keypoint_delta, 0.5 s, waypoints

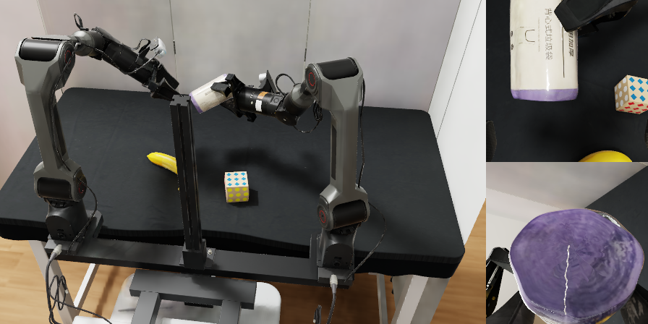R -58 787 1154, -79 20 58, 35 92 16, 54. L -174 760 1130, 79 62 -1, 18 -24 -95, 100. Camera 979, 0 67 75, 100 0 0

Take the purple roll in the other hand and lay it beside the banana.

R496505495512537504484464490 L501499503502497501502497500
